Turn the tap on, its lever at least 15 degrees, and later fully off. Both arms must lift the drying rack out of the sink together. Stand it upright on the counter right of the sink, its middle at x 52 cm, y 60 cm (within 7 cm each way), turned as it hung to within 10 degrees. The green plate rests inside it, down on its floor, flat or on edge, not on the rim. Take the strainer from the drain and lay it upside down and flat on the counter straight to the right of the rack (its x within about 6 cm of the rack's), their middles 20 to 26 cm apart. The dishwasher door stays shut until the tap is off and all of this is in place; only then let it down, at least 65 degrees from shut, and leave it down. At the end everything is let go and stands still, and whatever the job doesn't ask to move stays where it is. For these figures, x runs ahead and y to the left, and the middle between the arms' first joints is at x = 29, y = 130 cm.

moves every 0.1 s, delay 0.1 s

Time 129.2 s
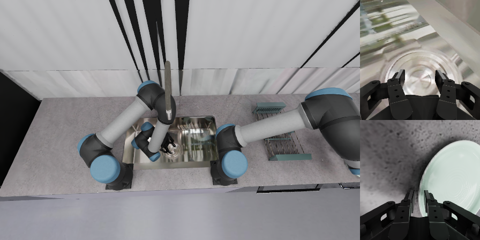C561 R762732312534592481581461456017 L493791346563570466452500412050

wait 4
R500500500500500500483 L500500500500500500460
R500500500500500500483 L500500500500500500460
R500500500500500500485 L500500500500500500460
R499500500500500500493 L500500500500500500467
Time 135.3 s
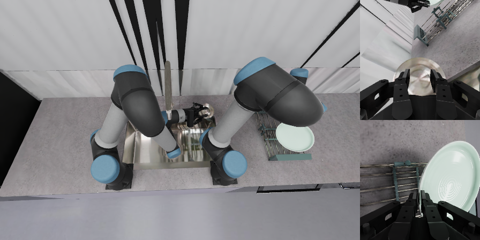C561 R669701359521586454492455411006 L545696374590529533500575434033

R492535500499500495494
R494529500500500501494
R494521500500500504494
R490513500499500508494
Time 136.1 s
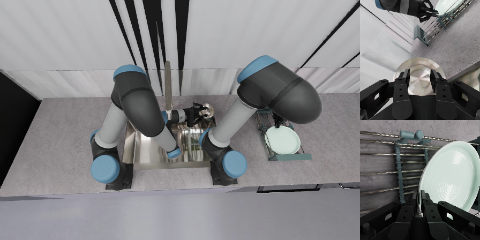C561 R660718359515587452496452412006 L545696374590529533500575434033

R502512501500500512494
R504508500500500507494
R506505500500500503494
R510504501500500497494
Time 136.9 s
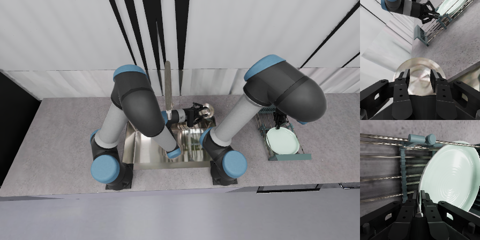C561 R664722359510587452498452412006 L545696374590529533500575434033

R501508500500500494494
R500506500500500497516
R500503500500500499516
R500502500500500501516
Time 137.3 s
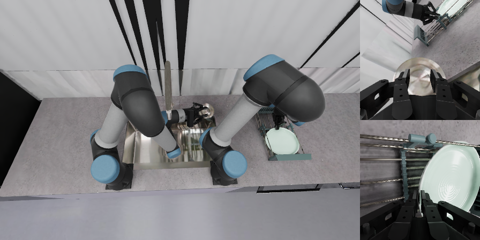C561 R664724359515586452495452412011 L545696374590529533500575434033

R501502500500500500505
hold
hold
hold
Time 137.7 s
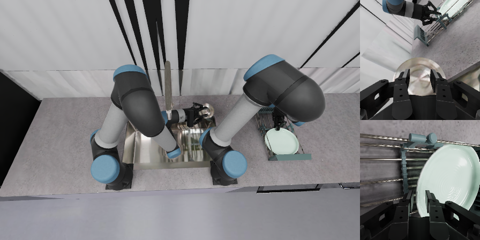C561 R664724359516586452495452412021 L545696374590529533500575434033

hold
R498490506
R497480511
R494463521
R493453526
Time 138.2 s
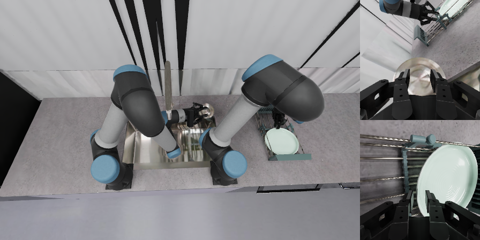C561 R663720361515586452496452412021 L545696374590529533500575434033

R483448529501503502500
R474451527501506505500
R458464519501510509500
R449476513501513512500
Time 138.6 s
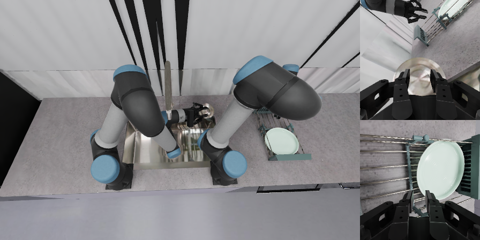C561 R656704370508587451494452413021 L545696374590529533500575434033

R442486507501515514505
R443487507502516514505
R443487507502516514507
R443487507501516514500
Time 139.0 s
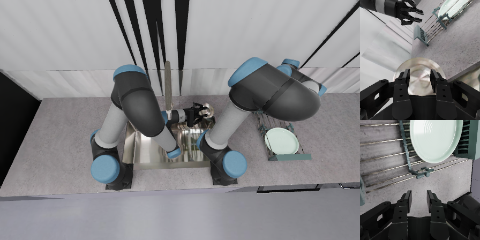C561 R635699373483586453486450414027 L545696374590529533500575434033

R443487507501515514500
R443488507501515514500
R443488507502515514500
R442488506501515515500
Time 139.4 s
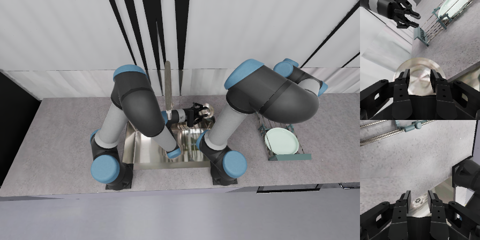C561 R614695375458581459479448417029 L545696374590529533500575434033

R442488505501515515506
R442489505501515515506
R442489506501516514507
R442489506501516514500
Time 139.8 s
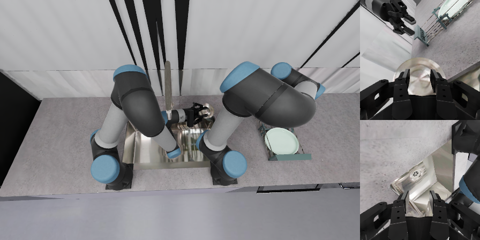C561 R593691377436571471474444422035 L545696374590529533500575434033

R442489506500515514500
R443489505501515515500
R454491504500512512500
R465493503501509509500
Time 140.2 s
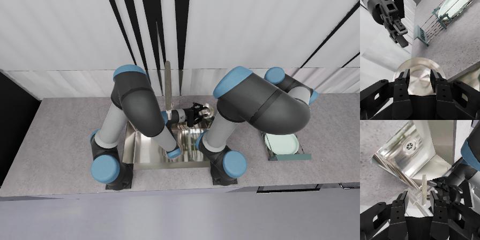C561 R572687379420558485470439427037 L545696374590529533500575434033

R482496501500504504500
R491498500
R498499499
hold
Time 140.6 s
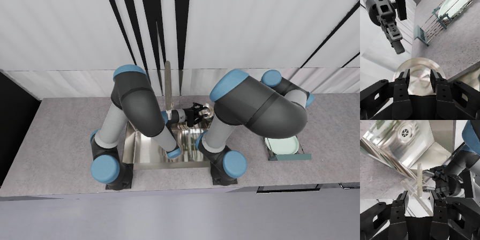C561 R566686380416553490469437429037 L545696374590529533500575434033

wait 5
R492507498
R484513495
R478516495
R479515496
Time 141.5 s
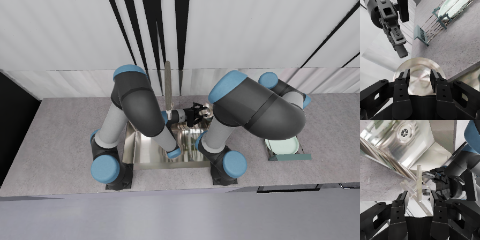C561 R562688378416553490469437429037 L545696374590529533500575434033

R482512498
R484510498
R491505499
R496503500
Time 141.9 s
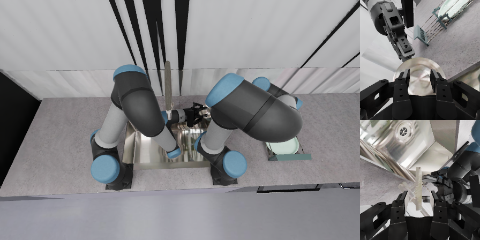C561 R555693377416553490469437429037 L545696374590529533500575434033

R501500500500500500463
R501500500500500500463
R500500500500500500465
R501500501500501499481
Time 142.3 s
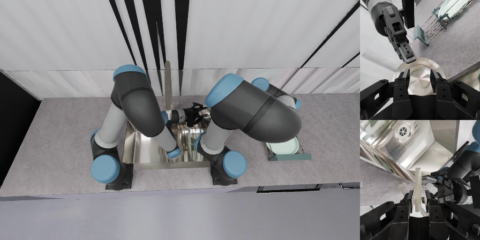C561 R555693377416553490469437429015 L545696374590529533500575434034

R500500500500500500489
R500500500500500500489
R500500500500500500489
hold
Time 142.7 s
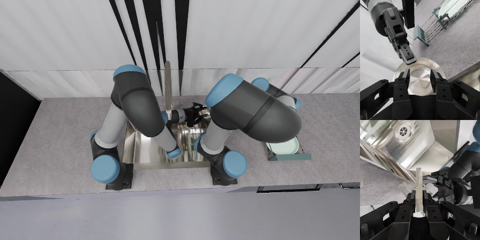C561 R555693377416553490469437429011 L545696374590529533500575434033

hold
L500500500500500500517
L500500500500500500517
L495494492500500500517
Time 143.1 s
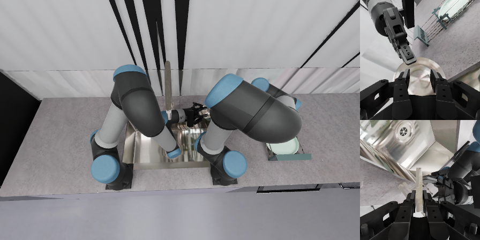C561 R555693377416553490468437429011 L545696374590529533500575434037

L490488485500500500510
R513499496504499497490 L472495484
R525498493508499494490 L458506489
R543496487514498491490 L457513494
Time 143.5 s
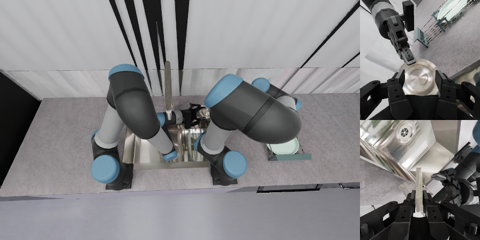C561 R557693377417555491468440427011 L539693370590529533500575434050

R551495485517498489490 L466511496
R557495483519498487490 L483508498
R556495483518498487490 L492505499
R556495483518498487490 L499503500
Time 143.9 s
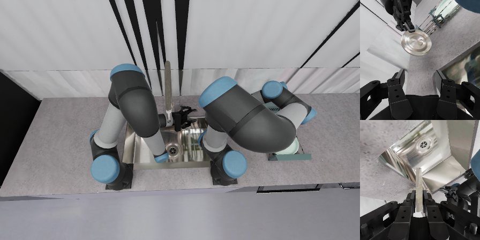C561 R576691371426567502462462416011 L529696368590529533500575434050

R557495483518497488490 L499502500
R558494483518498487490 L499502500
R558494483518498487490 L499502500
R557494483518498487490
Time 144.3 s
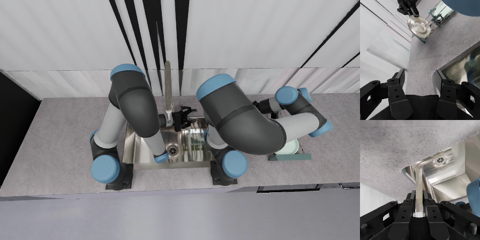C561 R596689365437576517461488409011 L529697368590529533500575434050

R558494483518497487490
R560494484518497487490
R562494484519498487490
R563496485519498487490
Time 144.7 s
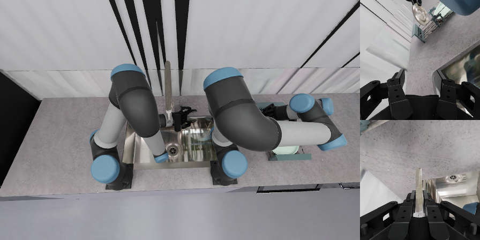C561 R617687359449579533464516408011 L528697368590529533500575434050

R565497485518498487490
R566499487517498487490
R567500487517498487490
R566502488517498488490
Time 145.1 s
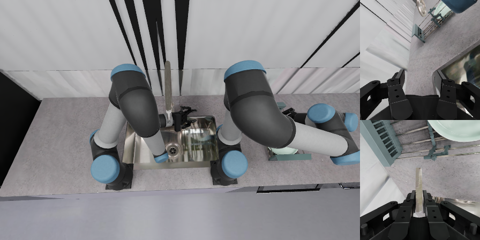C561 R641687354460577550471542414011 L528697368590529533500575434050

R567503488517498488490
R566504489516498489490
R567505490515498489490
R566507491514498490490
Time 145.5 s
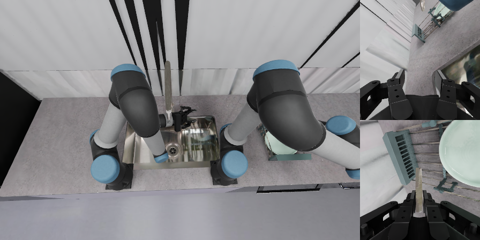C561 R664688351469569565481562424011 L528697368590529533500575434050

R567508491514498490490
R566508491514498490490
R566508491515498489490
R565512492514499490490
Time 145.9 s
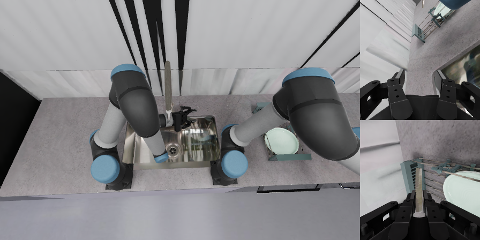C561 R688691348475560576492577437011 L528697368590529533500575434050

R564516492514499490490
R558528494512499492490
R552537495511498492490
R542549497508499494490
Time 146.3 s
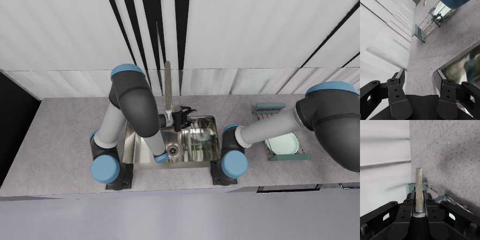C561 R710698346480549585502587451011 L528697368590529533500575434050

R536555498506499495490
R525553499504500497490
R520546499503500498490
R511533500
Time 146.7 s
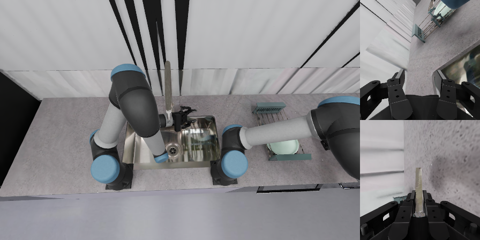C561 R722717346482543588507590457011 L528697368590529533500575434050

R506526500
R502513500501500499517
R501506500501500500517
R500501500501500500517
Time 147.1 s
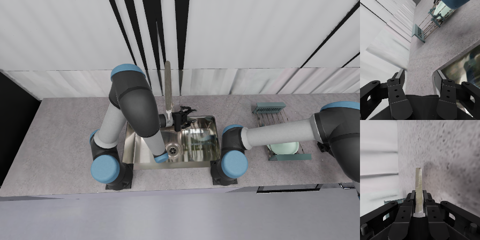C561 R724724346482542589508591458016 L528697368590529533500575434050

R500502500500500500507
R501502500
R501502500
hold
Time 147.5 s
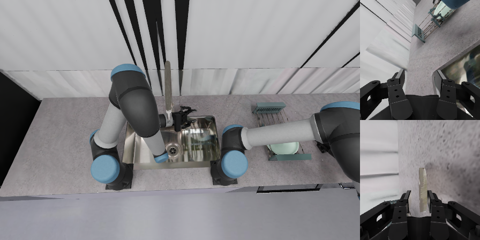C561 R724725346482542589508591459028 L528697368590529533500575434050

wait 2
R500502500496500499500
R500503500492500499500
R500504500487500498500
R500504501485500497500
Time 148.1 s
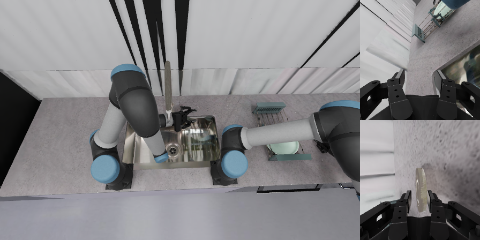C561 R724726346483548586509588453028 L528697368590529533500575434050

R499504501484500497500
R499503502485500497500
R501501493489500498500
R502499485492499498500
